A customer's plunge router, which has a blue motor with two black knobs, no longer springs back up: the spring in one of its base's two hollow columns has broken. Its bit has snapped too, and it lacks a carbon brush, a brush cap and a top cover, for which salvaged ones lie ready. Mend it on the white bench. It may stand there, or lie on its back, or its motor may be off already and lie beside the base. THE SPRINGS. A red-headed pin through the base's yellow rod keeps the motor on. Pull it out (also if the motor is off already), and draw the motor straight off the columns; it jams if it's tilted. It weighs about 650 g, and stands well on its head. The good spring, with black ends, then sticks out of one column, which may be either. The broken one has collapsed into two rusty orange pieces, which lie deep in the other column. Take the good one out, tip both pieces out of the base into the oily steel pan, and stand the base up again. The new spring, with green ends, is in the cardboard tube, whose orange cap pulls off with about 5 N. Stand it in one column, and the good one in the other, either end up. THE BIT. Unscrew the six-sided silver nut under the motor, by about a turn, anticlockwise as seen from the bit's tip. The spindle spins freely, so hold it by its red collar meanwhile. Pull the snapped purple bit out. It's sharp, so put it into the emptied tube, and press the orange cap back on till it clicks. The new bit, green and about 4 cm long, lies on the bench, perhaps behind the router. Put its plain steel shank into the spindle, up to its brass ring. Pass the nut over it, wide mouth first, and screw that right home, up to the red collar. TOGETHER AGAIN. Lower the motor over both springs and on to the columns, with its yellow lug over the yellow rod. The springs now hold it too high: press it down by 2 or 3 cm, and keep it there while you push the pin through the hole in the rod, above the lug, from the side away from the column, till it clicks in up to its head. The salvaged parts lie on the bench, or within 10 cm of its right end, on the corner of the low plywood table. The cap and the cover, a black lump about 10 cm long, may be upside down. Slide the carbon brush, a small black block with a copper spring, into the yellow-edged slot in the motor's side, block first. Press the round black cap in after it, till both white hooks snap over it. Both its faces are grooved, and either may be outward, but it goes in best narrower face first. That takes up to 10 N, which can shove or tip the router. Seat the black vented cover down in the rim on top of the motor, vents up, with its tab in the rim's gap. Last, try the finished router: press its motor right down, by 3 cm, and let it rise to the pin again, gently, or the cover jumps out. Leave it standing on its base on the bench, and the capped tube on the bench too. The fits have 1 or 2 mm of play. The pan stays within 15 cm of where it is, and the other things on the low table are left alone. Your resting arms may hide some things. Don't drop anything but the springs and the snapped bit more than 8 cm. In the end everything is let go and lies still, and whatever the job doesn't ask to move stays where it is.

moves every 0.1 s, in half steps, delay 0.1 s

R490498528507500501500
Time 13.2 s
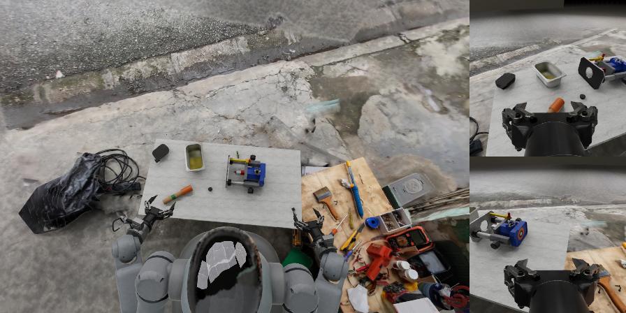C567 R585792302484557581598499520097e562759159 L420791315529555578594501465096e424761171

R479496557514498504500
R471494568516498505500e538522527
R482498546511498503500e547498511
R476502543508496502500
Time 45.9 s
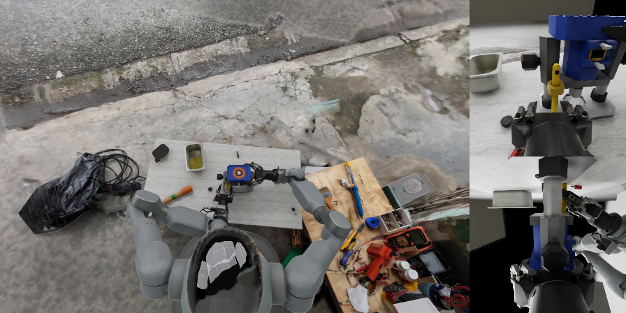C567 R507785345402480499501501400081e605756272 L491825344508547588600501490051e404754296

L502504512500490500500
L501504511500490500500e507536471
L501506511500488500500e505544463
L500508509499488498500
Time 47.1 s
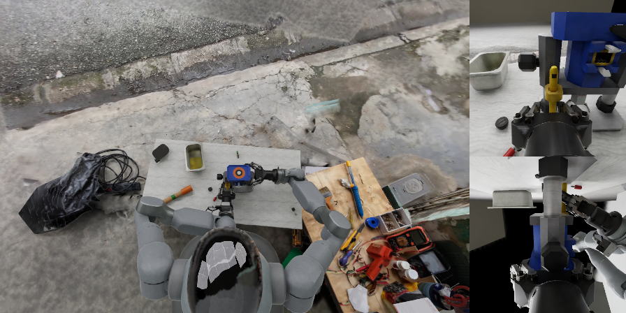C567 R507785345402480499501501400081e605756272 L491826347499546589600500501034e408762291

L501500497
L499500498
L499502498
L499502498
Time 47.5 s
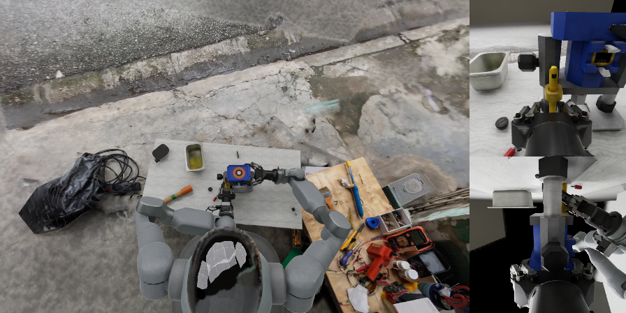C567 R507785345402480499501501400081e605756272 L491826347499546589600501501034e408762291

R497500499 L499500498
R496500500501500497490 L499500498
R497492499 L499502498
R497482499 L501502497
R497470499e511502483 L501500497
R497462499e514502481 L499500498
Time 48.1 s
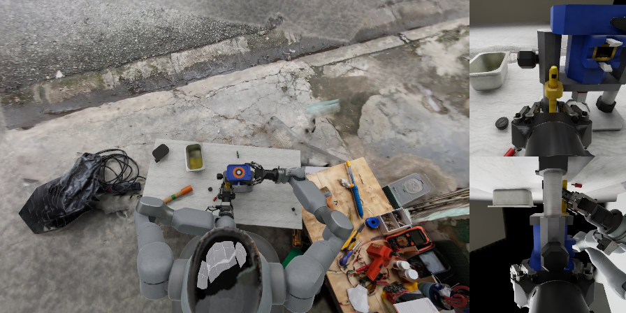C567 R507783345402481499501501400081e607755272 L491826347499546589600501501034e408762291

R500470500 L499502498
R499488498 L501502497
L501500497
L499500498
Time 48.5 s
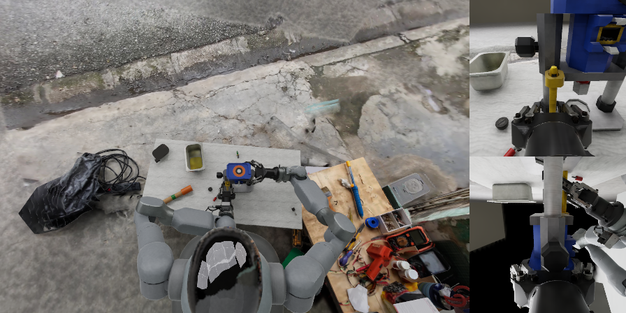C567 R507779345402481499501501400081e608755270 L491826347499546589600501501034e408762291

L499502498
R498486501 L501502497
R500470500 L501500497
R499454498 L499500498
R499446498 L499502498
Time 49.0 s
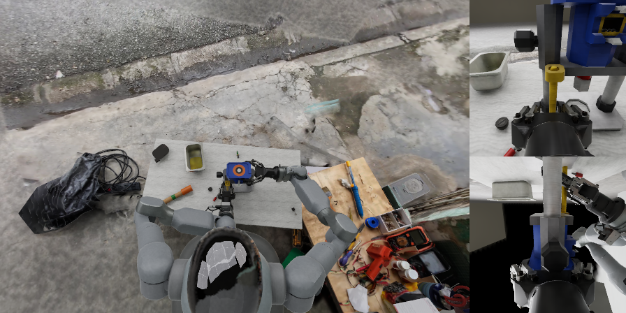C567 R507776345402481499501500400081e610753269 L491826347499546589600501501034e408762291

R499438498 L499502498
R499434498e516490487
R499422498e516488487
R498412496
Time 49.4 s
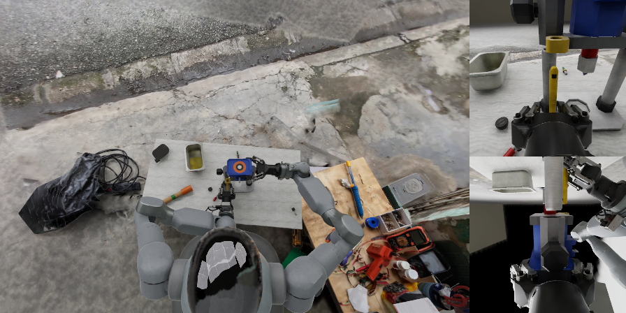C567 R507765346402482500500500400081e613750267 L492826347499546589600501501034e408762291

R497408495
R497404495
R498440492
R498474492
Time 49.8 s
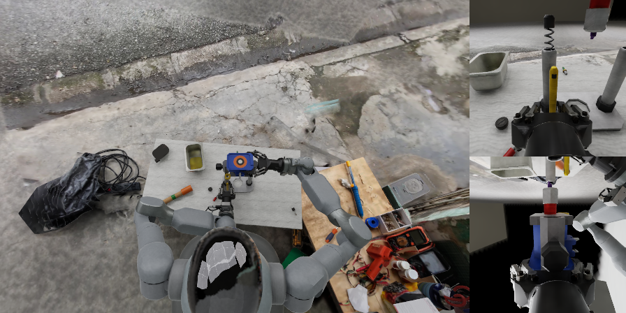C567 R507750346402482500500500400081e617746266 L492826347499546589600501501034e408762291

R497496495
R496496493
R496496493
R494496494
R494496494
R494496494
R494496494
R494496494
R497496495
R497496495
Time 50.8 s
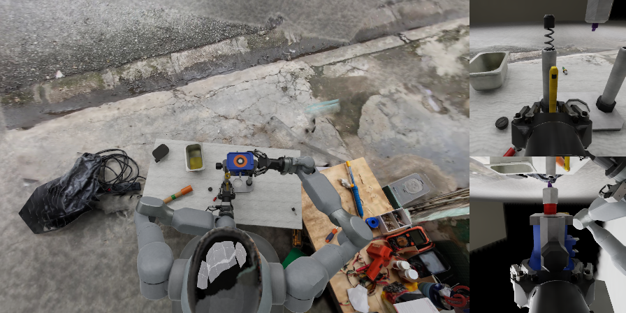C567 R507748345402482499500501400081e617745266 L491826347499547588600501501034e408762291

hold
hold
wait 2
R511516492485502501490
R523534483469504501490
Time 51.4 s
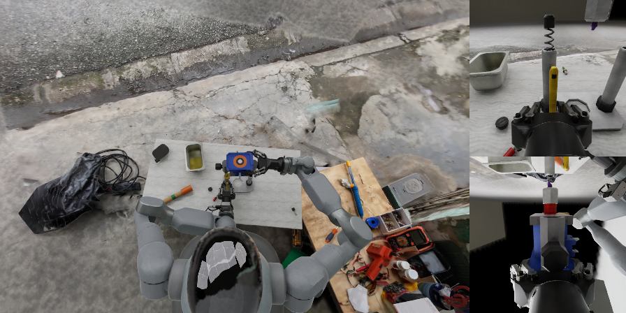C567 R507748345402481500501499400081e618745265 L491826347499547588600501501034e408762291

R529550475461506499490
R531546474462506501490
R531544474462506502490
R529546475462506501490
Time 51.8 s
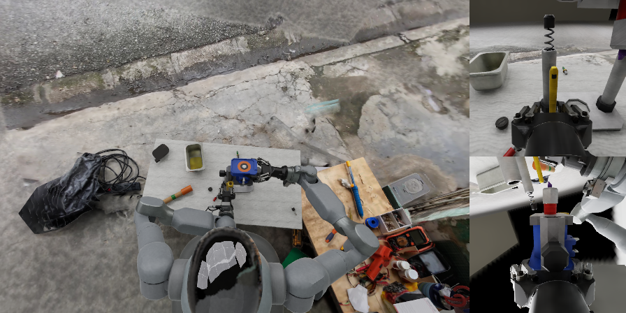C567 R512756341402480509497472404081e622744257 L491826347499547588600501501034e408762291

R529544473462504501490
R529542473462504502490
R529544473462504502490
R528546471462504501490
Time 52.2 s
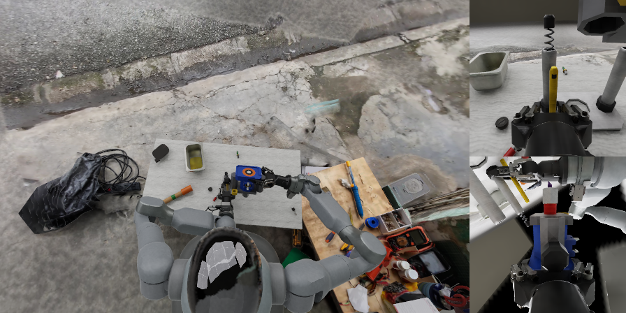C567 R518764337403483518494447416081e626742249 L491826347499547588600501501034e408762291

R527542474462506502490
R524540473463506504490
R522540474462504505490
R521538472462504505490
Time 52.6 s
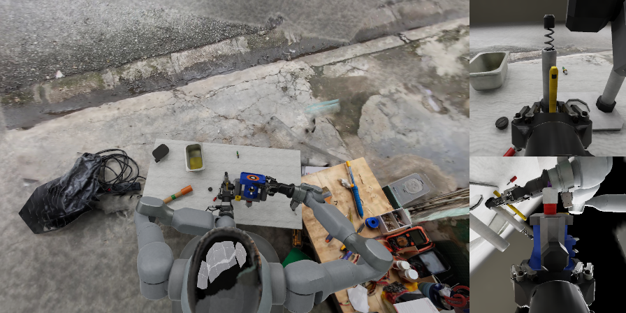C567 R523773333405486527492425434081e629739243 L491826347499547588600501501034e408762291

R521534475463506507490e509494466
R520534473464506509490e507496467
R518528479465506510490
R517526481465508510490
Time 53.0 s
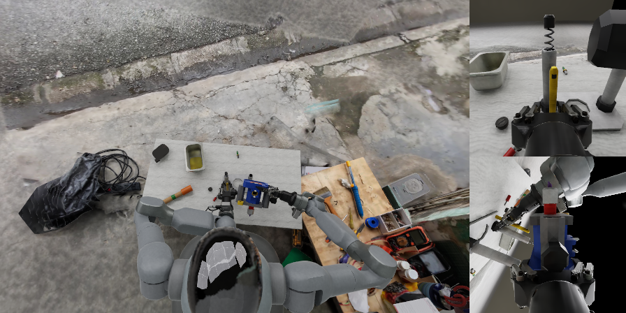C567 R528781330407490535494410457081e631737237 L491826347499547588600501501034e408762291

R514530476465506510490
R512530473465506510490
R513526477466508512490
R510526476464506513490
